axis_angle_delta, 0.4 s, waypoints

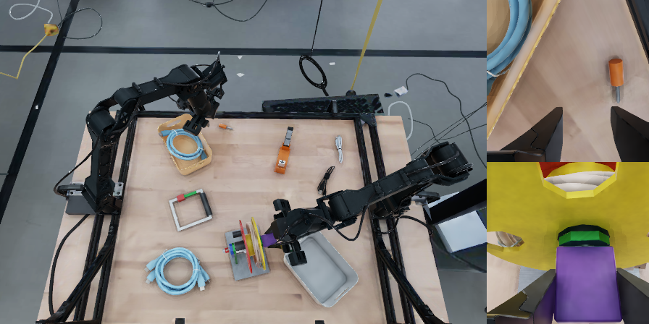R -127 -71 130, -18 69 -70, 97 24 -2, 34. L 280 125 107, 5 -16 -99, 88 -47 12, 30. Camera -301 6 1029, 42 0 -91, 1 -100 0

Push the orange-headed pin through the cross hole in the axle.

right position: 0.0 0.0 0.0; gripper: 2.2
left position: 5.1 -2.8 -3.9; rotation: -0.01 0.68 0.73 13.4; gripper: 2.8
